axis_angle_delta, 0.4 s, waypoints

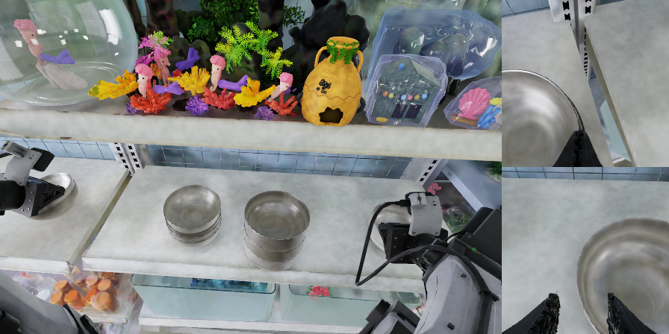R 207 -326 95, 81 -2 -59, -4 -100 -2, 34. L 321 407 110, 68 -29 -68, -37 -93 2, 2. Camera -83 -4 555, 73 -5 -68, -5 -100 2

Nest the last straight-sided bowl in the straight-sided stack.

right position: 0.3 0.2 0.5; rotation: -0.42 -0.71 0.57 3.0; gripper: 3.4
left rotation: 0.68 -0.29 -0.68 0.1; gripper: 0.0
